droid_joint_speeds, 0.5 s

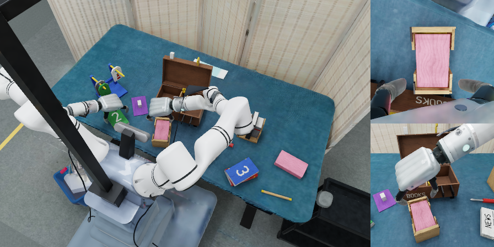R joints 69 -87 28 -65 -3 -45 -134, 316 29 121, -1 -1 -100, -35 94 0, 73, tips -4 80 138, -13 141 153, -15 87 76, -34 78 72, -51 80 66. L joints -14 -74 -9 -103 78 43 52, 285 268 39, -8 -15 -99, 88 -47 0, 96, tips 6 67 144, 16 153 150, 21 87 84, 37 78 73, 54 80 67. Camera -237 -341 1155, 48 22 -85, 42 -91 1

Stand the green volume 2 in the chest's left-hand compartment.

[0.00, 0.00, 0.00, 0.00, 0.00, 0.00, 0.00, 0.22, 0.000, 0.000, 0.000, 0.000, 0.000, 0.000, 0.000, 0.000, 0.000, 0.000, 0.000, 0.000, 0.000, 0.000, 0.000, 0.02, -0.12, 0.02, 0.13, 0.05, 0.02, -0.01, 0.02, 0.000, 0.000, 0.000, 0.000, 0.000, 0.000, 0.000, 0.000, 0.000, 0.000, 0.000, 0.000, 0.000, 0.000, 0.000]
